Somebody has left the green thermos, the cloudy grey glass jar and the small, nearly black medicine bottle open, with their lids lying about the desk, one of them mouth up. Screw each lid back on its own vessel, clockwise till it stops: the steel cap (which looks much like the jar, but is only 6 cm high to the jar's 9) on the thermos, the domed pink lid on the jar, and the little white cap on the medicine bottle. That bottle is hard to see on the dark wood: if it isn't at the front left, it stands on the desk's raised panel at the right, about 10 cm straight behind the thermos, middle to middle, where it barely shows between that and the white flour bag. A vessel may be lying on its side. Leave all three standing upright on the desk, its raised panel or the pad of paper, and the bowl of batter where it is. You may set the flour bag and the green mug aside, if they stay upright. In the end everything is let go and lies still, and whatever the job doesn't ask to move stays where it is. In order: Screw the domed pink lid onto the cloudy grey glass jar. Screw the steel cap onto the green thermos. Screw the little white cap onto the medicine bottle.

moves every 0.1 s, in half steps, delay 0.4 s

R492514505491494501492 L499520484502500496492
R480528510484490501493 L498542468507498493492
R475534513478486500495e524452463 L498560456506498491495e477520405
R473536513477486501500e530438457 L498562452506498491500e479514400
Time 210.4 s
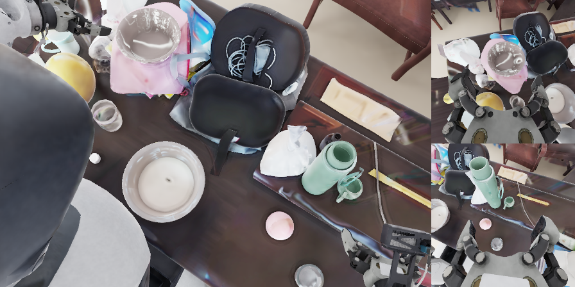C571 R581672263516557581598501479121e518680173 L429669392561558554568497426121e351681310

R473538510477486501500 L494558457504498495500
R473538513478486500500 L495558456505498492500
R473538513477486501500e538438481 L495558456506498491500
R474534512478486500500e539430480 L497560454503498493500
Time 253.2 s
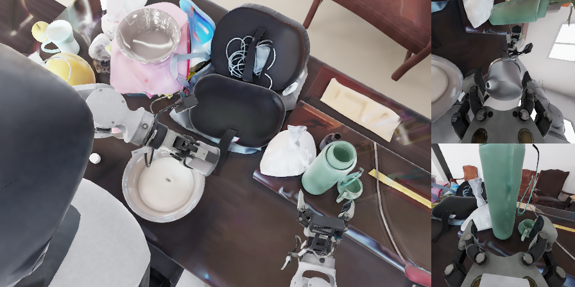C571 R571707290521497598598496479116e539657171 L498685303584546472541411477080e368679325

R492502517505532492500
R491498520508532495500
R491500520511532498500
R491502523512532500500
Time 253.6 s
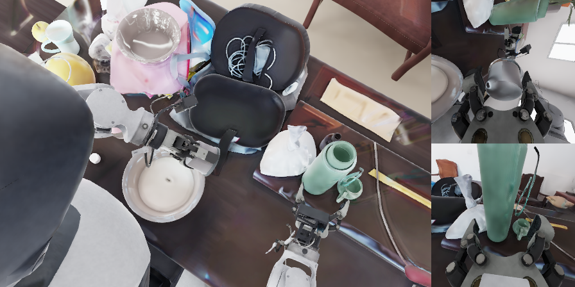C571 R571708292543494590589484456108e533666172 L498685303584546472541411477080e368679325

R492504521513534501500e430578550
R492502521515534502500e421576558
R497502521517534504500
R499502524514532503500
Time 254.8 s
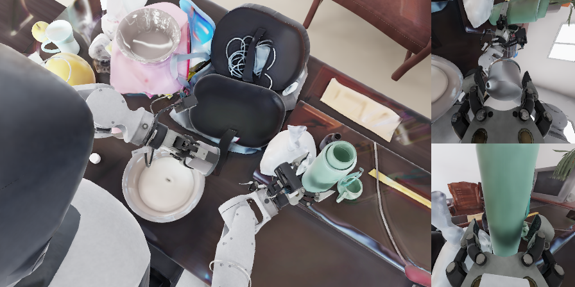C571 R571707302586478546546495411108e501699199 L498685303584546472541411477080e368679325

R511504498
R510504501
R506502501500500500460
R503500501500500500460e486502504
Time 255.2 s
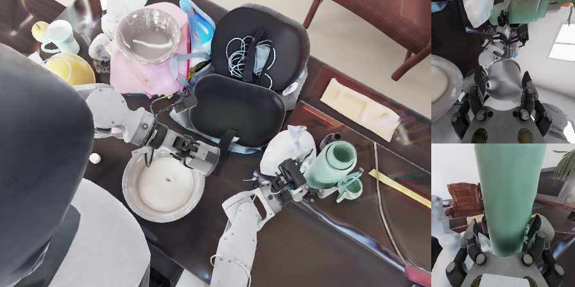C571 R574706304586478546546495411108e499700202 L498685303584546472541411477080e368679325

R500500500500500500460e485502502
R499502498500500500460
R500502500500500500460
R500502500498500501460
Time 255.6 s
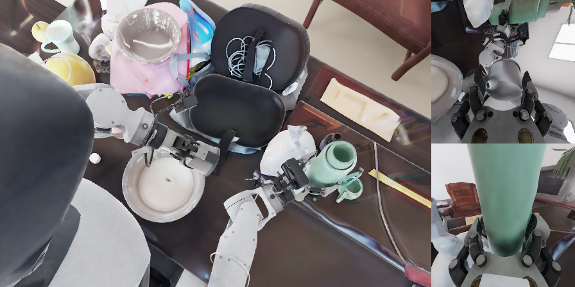C571 R575706304587479545545496411096e497700203 L498685303584546472541411477080e368679325

hold
hold
hold
hold
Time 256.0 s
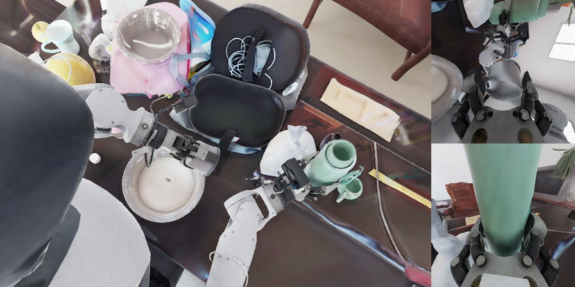C571 R575706304587479545545496411087e495700204 L498685303584546472541411477080e368679325

R493474497498498497490 L499502503
R488448496497496495490 L500502507500498500490
R466444491492486484490 L499502510501498502490
R448454486486478474490e486486438 L499504513500498504490
R442482480480478472490e477484434 L499502513
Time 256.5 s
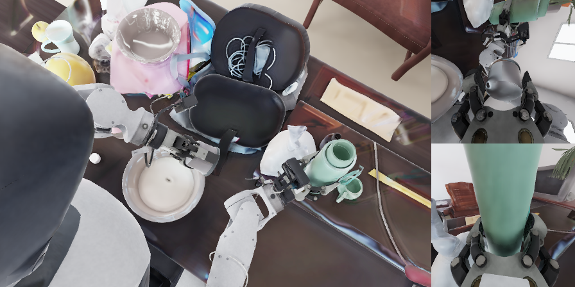C571 R575706304587479545545496411087e495700204 L498685303584546472541411477080e368679325

R447492472482482476490 L499502510502500503490e502484518
R445492478482480476490 L500502507e502482522
R443492482481478474490 L500504507502500506490
R444498486481476474490e504474450 L500504504
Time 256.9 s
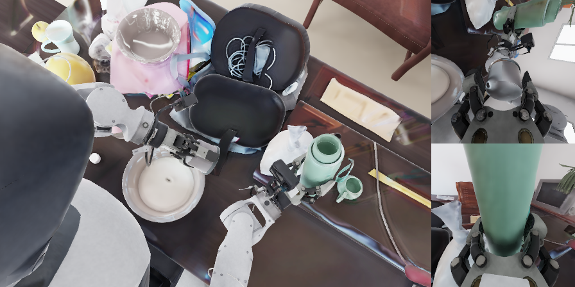C571 R567699303578474557554481418087e497698193 L498685304584547473542412477080e368678325

R448500488481478474490e502474456 L502502503502502503490
R455504486483482473490
R454506491483478473490 L501502502500500504490
R455512496483478473490 Le506482520
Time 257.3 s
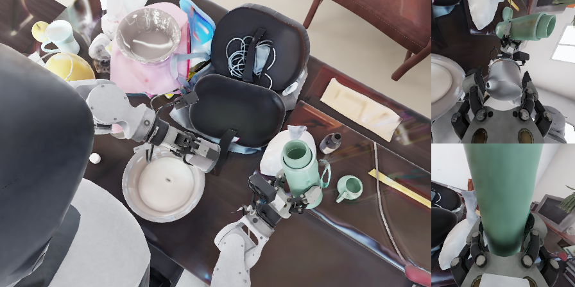C571 R557699299566472569559463428087e497693182 L498685305583550473544414476080e369676328

R456512498482478471490 L503500501499502503490e503476524
R458514498481480474490 L499504506503502505490
R466514498483482477490 L500504504
R474506500492486484490 L501500502499502503490
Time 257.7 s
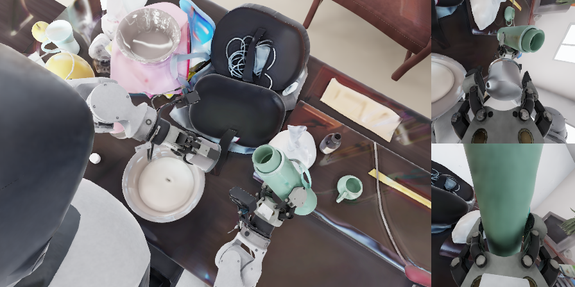C571 R546702297547473584560440447087e500687173 L498685305581552473546415475080e370675330

R479496501495492489490e504494495 Le503480519
R479494504496494490490 Le503478519
R482490505497496492490 L499504503
R486490504498496494490
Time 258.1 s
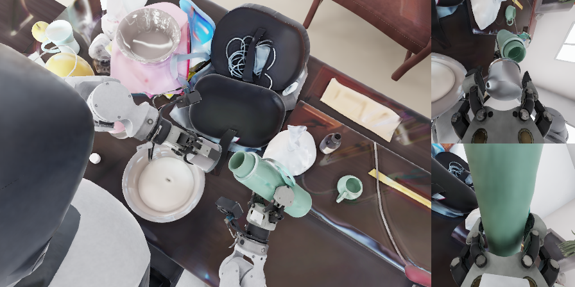C571 R537706296531478593555425464087e505683169 L498685305580553473547416474080e371673332

R486490504500496496490
R489490505500496496490 L500500500501500502490e502478518
R489490505500496496490 Le501474521
R489490505500496496490
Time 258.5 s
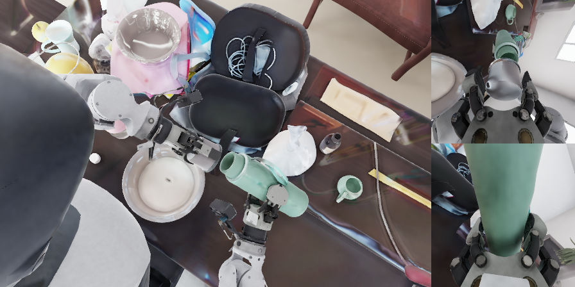C571 R534707296526480594552420469087e506682168 L498685305580554472548416474080e371671334

R489490505500496496490
R492488503
R497488502
R499490503
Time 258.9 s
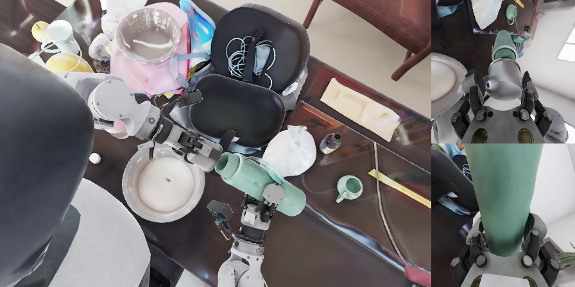C571 R532707297523481595550418472087e507681168 L498685305579555472548417474080e372668336

R499490503
R499490503
R499490503
R501494502
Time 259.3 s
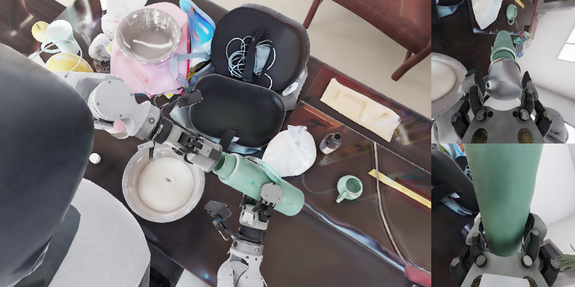C571 R530707297522482596550417474087e507681167 L498686305579555472549417474080e372668336

R501496502
hold
hold
hold
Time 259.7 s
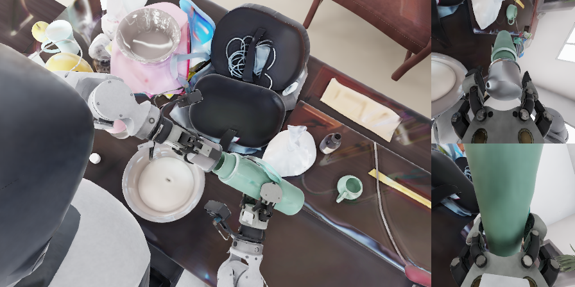C571 R530706297521482596550417473087e507681167 L498686305579555472549417474080e372667337

L508504497500500500506
L516508495
L520510494
L517510494
L516510495e516490511
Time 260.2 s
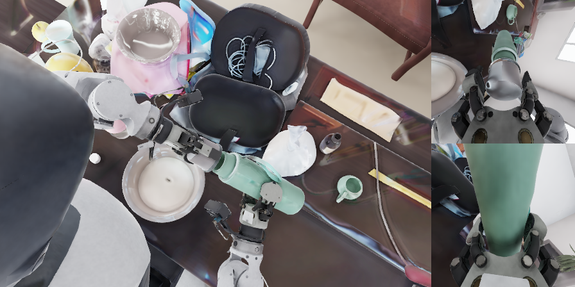C571 R530706297521481596549417473087e507681167 L498686305579555472549417474080e372667337

L516508495e516486514
L515510498
L514510496
L514510496
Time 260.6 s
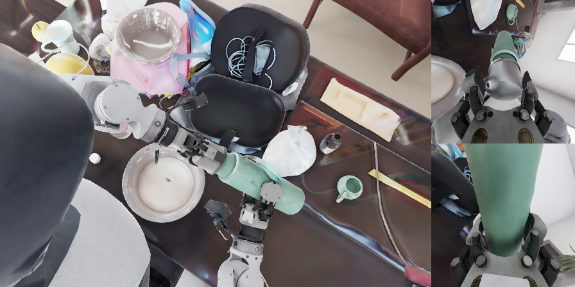C571 R530705297521481596549417473087e507681167 L502687304579555472549417474080e375668337

L514510496
L511508498
L511508498e511488510
L512508497e514486510
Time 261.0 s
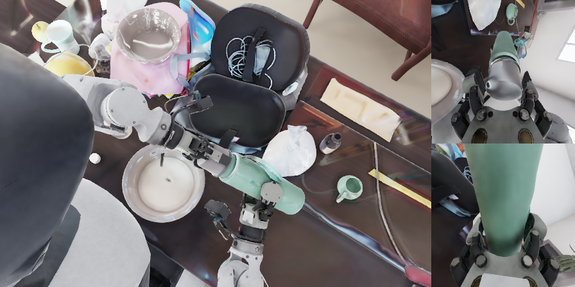C571 R530705297521481596549417473087e507681167 L504689303579555472549417474080e377667338

L510508496
R496498500 L505506497
R494496502 L503504498
R494496502 L502504496
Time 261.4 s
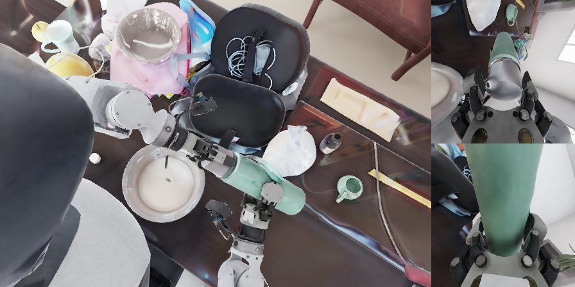C571 R530706297522482596549417473087e507681167 L506690302579554473548416474080e379667338

R494496502 L502504496
R494496502 L502504496
R494496502 L502504496
R492496503 L502504496
R494496502 L502504496
R494496502 L502504496
R494496502 L502504496
R494496502 L502504496
R494496502 L501504494
R494494502 L501504494
R494494502 L502502496531524489500
R494496502 L502502496563546479500
R489496502 L498506497573552477500
R489496502 L498506497575550476500
R491496501 L499506498542528487500
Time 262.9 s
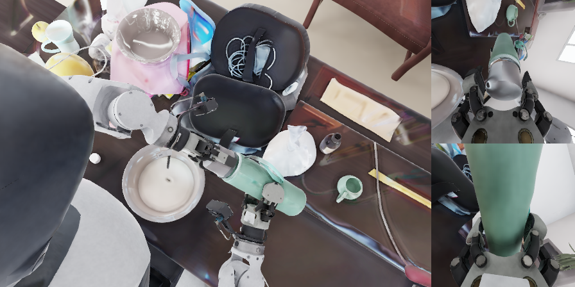C571 R531706297522482596549417473087e507681167 L507691303579555473549417474080e380666339

R491496501 L498504497509508499500e502500499
R492496503 L499504498e500510496
R494496502 L499504498
R494496502 L501504497
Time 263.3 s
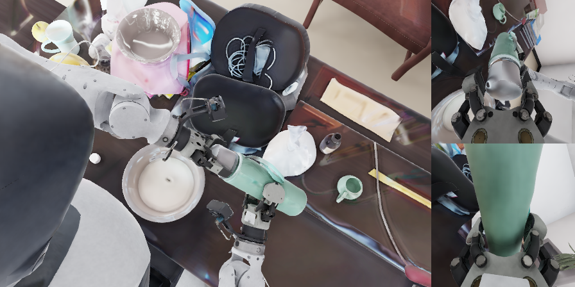C571 R531706297522482596549417473087e507681167 L508691302579554473515439422080e382653346

R494496502 L501504497
R494496502 L501504497
R494496502 L501504497
R494496502 L501504497
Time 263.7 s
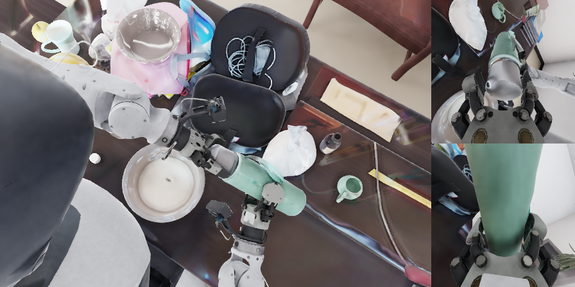C571 R531706297522482596549417473087e507681167 L507691302579555472513441420080e383652347

R494496502 L501504497
R494496502 L501504497
R494496502 L501504497
R494496502 L501504497
R494496502 L501504497533522488500
R494496502 L501504497566546477500
R494496502 L499504498576554475500
R494496502 L499504498576552475500
L500504500576550475500e510472508
L500504500576552475500e509478506
L500504500574552474500
L500504500574552474500
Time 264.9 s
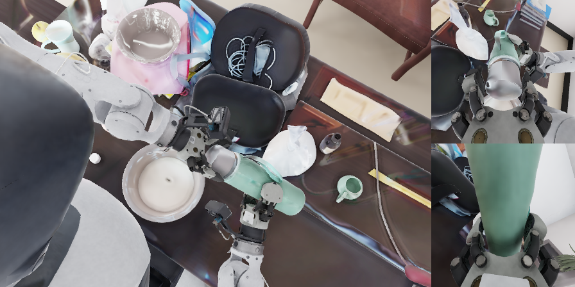C571 R530706297521481596549417473087e507681167 L507691302579554472478483404080e384646349

L500504500576552475500
L500504500576552475500
L500502500576552475500e511478502
L500502500575552473500e510480501
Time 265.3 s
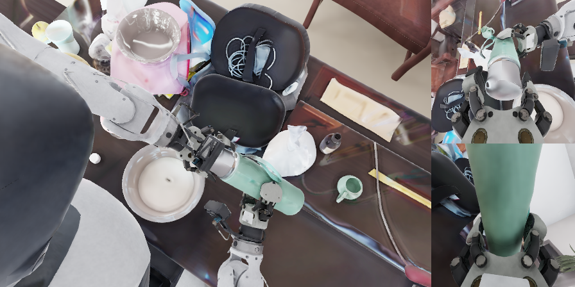C571 R530705297521481596549417473087e507681167 L507691302579554471446541427080e386639351

L502502499574552474500
L499504498576552475500
L499504498575552473500
L498504497575552473500
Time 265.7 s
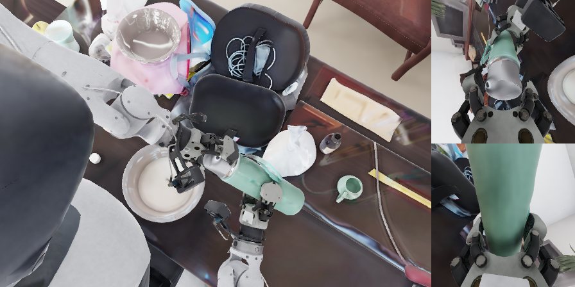C571 R530706297521481596549417473087e507681167 L507692302579554471441579487080e389632352

L498504497544530486518
L497506495512508500518e503500501
L500504496501502502512e498510501
L502498496
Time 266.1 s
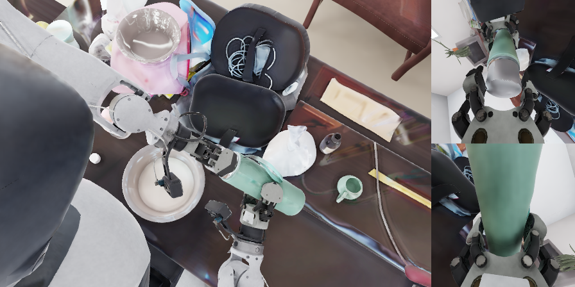C571 R530706297521482596549417473087e507681167 L507691303579554472461581545078e392625352

L503496501
L504498502
hold
hold
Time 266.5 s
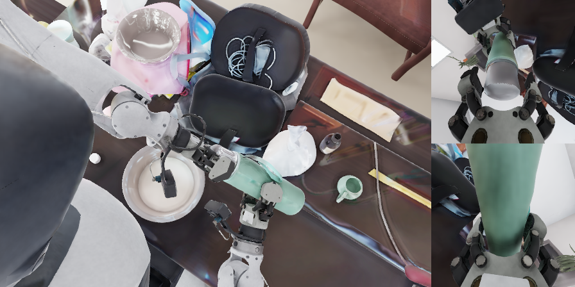C571 R530705297521481596549417473087e507681167 L507692302578556471473572564095e393623352

hold
hold
hold
L477484508
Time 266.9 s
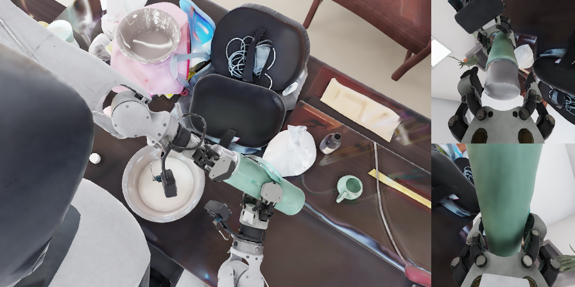C571 R530705297521481596549417473087e507681167 L507692302578555471473572564095e392622352

L453466516
R503506493502496503490 L436476522495492508500
R506514487503492508490 L431496523490484518500
R507514488500494504490 L453504511493488514500
R499512484503490508490 L465512508491486515466
R488512477506482517490 L458528508486480523466
R483516473506480520490 L458532508485478524478
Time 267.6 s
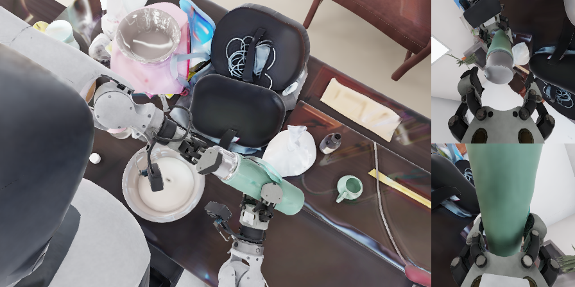C571 R530706296520480596552419473087e508680167 L498688306577558473467572561095e383619352

R483514473505480518490 L461532506485478524494
R481514474503480519490 L464534504485478524500
R481512474504482521490 L467534504485478524500
R479510475502484522490 L464536504486478526500
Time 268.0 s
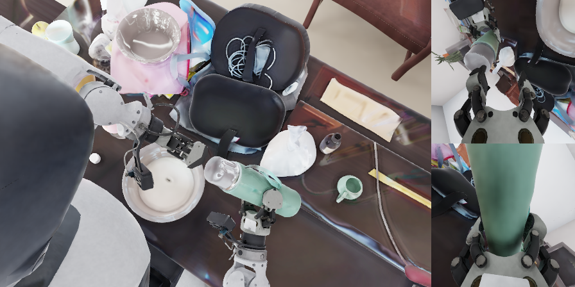C571 R529708293514478597560424475087e510679167 L490691308572565477453571552067e377619351

R478508476501484523490 L466536505487478525500e493522500
R475506476500484526490 L464536507486478523500e490524499
R474504478500486526490 L461536506485476524500
R473502480497486525490 L456538509487476525500
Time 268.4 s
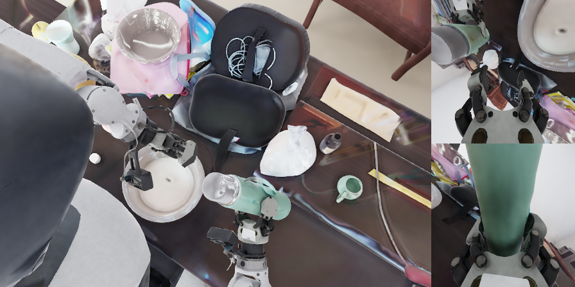C571 R525709288502475597576437482087e511677165 L481699310562576481430564532061e376621351

R473500480498486527490 L454538510489476524500
R471496481497488528490 L447540510489474524500
R472498482496488527490 L440542510490472525500
R472498482496488527490 L434542509492474524500
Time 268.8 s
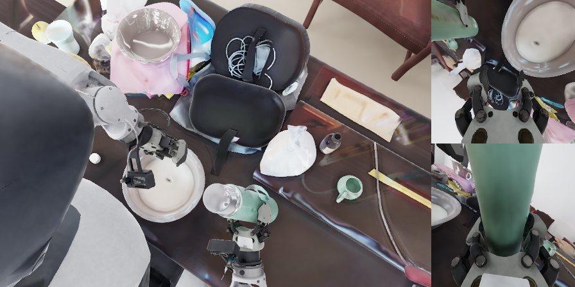C571 R520710284497475597588453490087e512675164 L473707311550585482416552513061e374624351

R475498483496490527490 L432538505494476520500
R481498489497494518490 L452526502495484515500
R482500490498494515490 L452524502497484514500
R478504488499492520490 L439528508498480515500
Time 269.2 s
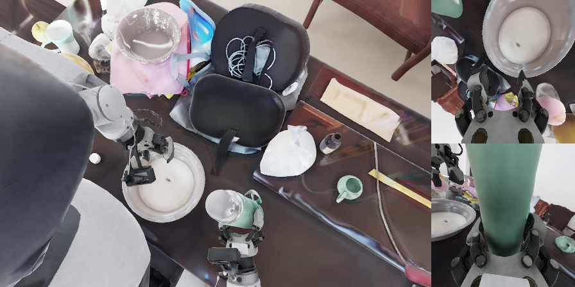C571 R515710280494476597596471499087e513671161 L463715314538591485408538492061e372626351

R480504487497492518490 L440528503495482515500
R486512490497494514490 L443524503497482514500
R488516493499496510490 L435526506500480514500
R491520494499496510490 L432526505501480516500
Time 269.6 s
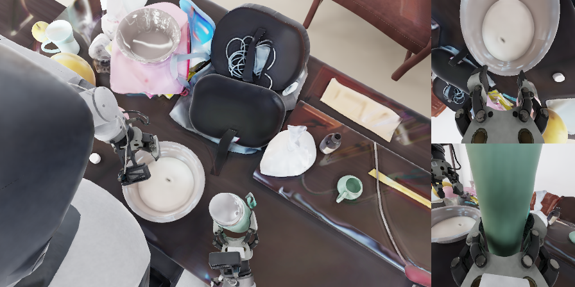C571 R512710278493477597598483503087e513669160 L454719315531594488406528480061e368627350

R495516496499498506490 L431526504502480515500
R499514498 L431524504501480513500
R500514500 L428526503500480514500
R500512500 L429526505501480513500
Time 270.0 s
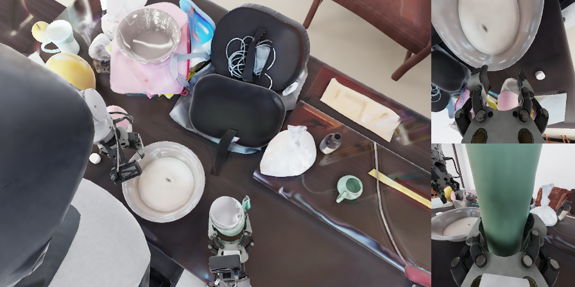C571 R509713276491478597599494508087e513670160 L440725318522597491408517465061e361628347

R499510498 L428526503501480513500
R497508499 L434524504501482513500
R497506499 L456518502499488510500e473512484
L467518500500492507500e480512487
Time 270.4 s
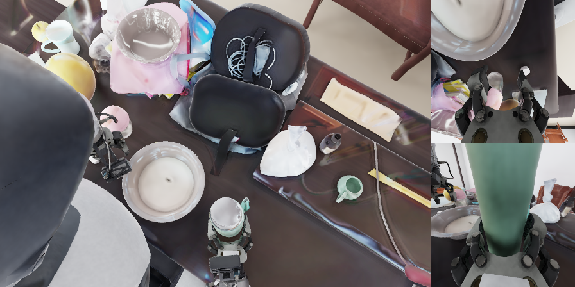C571 R509716276491479597600495508087e512671161 L426730320513599496413510452061e354629344

R499502498 L471520502500490504500
R499504498 L472520501500492504500
L476518499499494506500
L480514499500496504500
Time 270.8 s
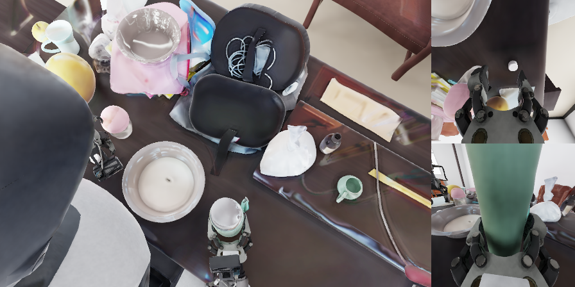C571 R509717276491479597600495508087e512672161 L416734321506600498418504443061e348630341

L484510501500496504500
R499502498 L486510500
L488508500499496503500
L487508499
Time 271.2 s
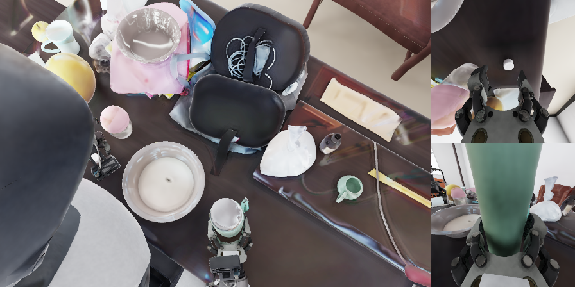C571 R509718276491478597600495508087e512673162 L411738322503600500421502438061e346631340

L487508499
R500502500 L487508499499498503500
L492506498
L496502498
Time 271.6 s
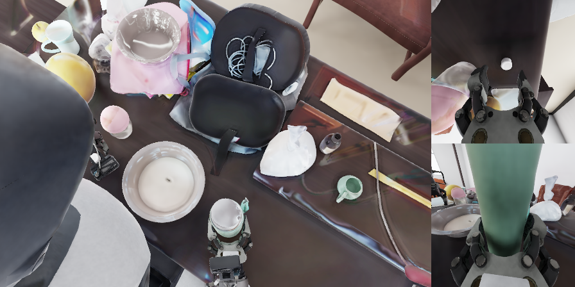C571 R509718276491478597600495508087e511673162 L409740322502600500423501437061e346632339

L498502497
L498502497
L498500497
hold
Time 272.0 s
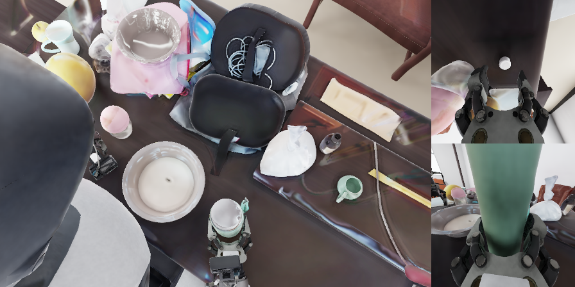C571 R509718276491478597600495508087e511673162 L407741323501600500423501436061e345632339

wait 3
R500500500500500500534
R500500500500500500534
R500502500500500500528
R500502500498500501510
hold
hold
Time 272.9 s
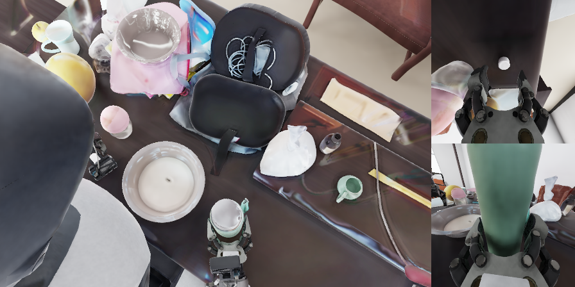C571 R509718276491478597600495508100e511673162 L407741322500600500423500436061e345632339

hold
hold
R503508472
R506514442
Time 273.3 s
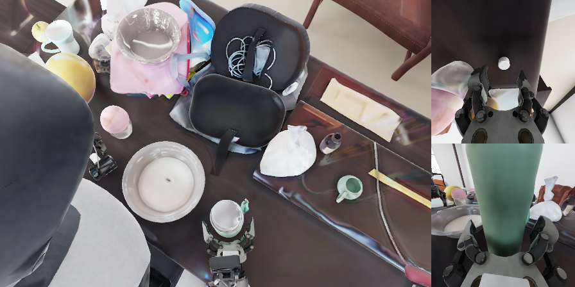C571 R508718276491478597600496508119e511672162 L407741322500600500423500436061e345632339

R521522432492502503500
R537522439486504504500
R536516449487504501500
R549510473481506503500
R565506494472508508500
R546496501482504505500
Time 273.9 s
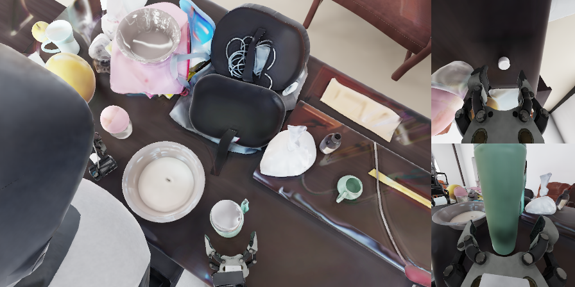C571 R510720267492479597600497508119e512669159 L407741322500600500423500436061e345632339

R543496508482504505465
R557500516472508508465
R545492514482506505476
R540492517482504505493
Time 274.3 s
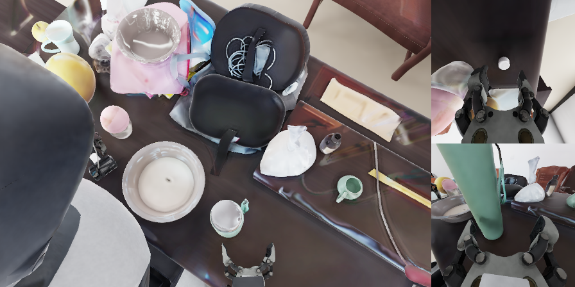C571 R522723262498493600600503502119e518660156 L407741322500600500423500436061e345632339

R556498524472508508500
R543490522482504505500e518472503
R538490523482504505500e510480501
R554494529474510507500
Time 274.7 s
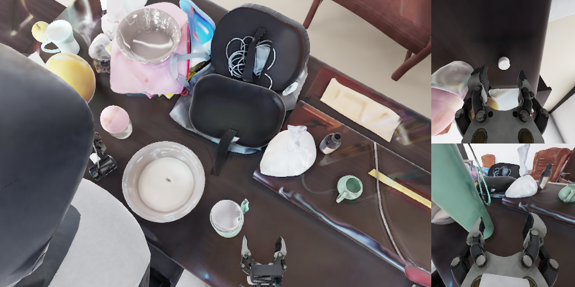C571 R533723264504511599600508496085e525651156 L407741322500600500423500436061e345632339

R542486528483506504500
R539486532483506504500
R550492537474510507500
R538480537483506504500
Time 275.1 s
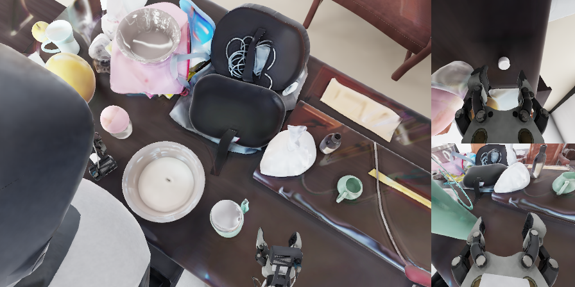C571 R543723269508529595599512488084e529645157 L407741322500600500423500436061e345632339

R536478541485504502500
R545484547475508506500
R539476546482506502500
R532474551484504501500e540492541
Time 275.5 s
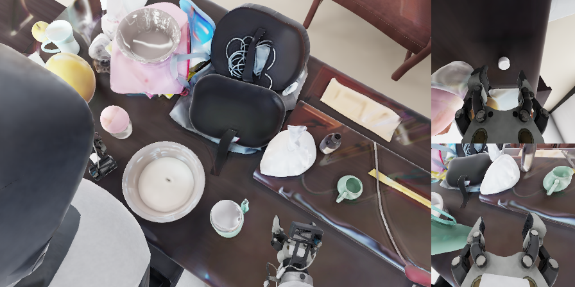C571 R552721275512544589597514480084e532643159 L407741322500600500423500436061e345632339

R534482554477508505500
R533476552482506502500
R530476554481504500500
R532480558476506503500
